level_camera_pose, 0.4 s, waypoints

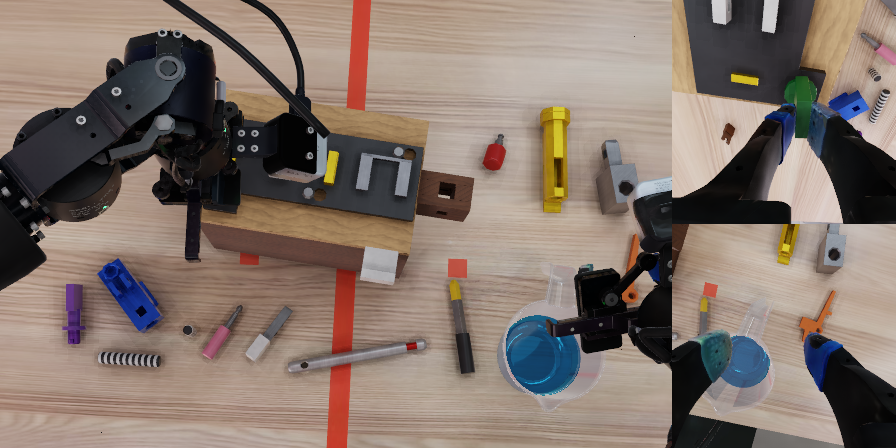R 230 639 120, -4 87 49, 99 -4 16, 48. L -105 662 199, 0 100 -1, 0 -1 -100, 8. Camera 819, 0 97 24, 100 0 0
R558660280496587549599496516048 L474666300500600499500499400008

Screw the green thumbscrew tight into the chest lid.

L474666300500600499500499400037
